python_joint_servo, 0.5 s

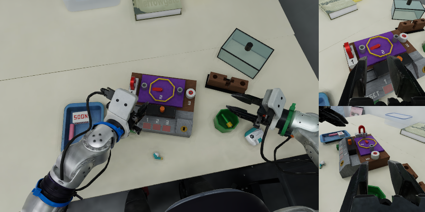R joints 10 -67 -2 -10 56 -3 42, 273 -190 125, 64 73 -26, 75 -66 0, 26. L joints -41 51 -29 -24 -70 47 11, 330 36 123, 63 -62 -48, -70 -72 1, 27. Camera 104 41 686, 34 -8 -94, -23 -97 0
right.servo_j([0.173, -1.170, -0.042, -0.175, 0.972, -0.052, 0.740])
right.gripper.move(0.026)
left.servo_j([-0.722, 0.898, -0.497, -0.427, -1.227, 0.817, 0.184])
left.gripper.move(0.027)

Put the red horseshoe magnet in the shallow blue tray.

left.servo_j([-0.966, 0.664, -0.479, -0.139, -1.591, 1.040, 0.864])
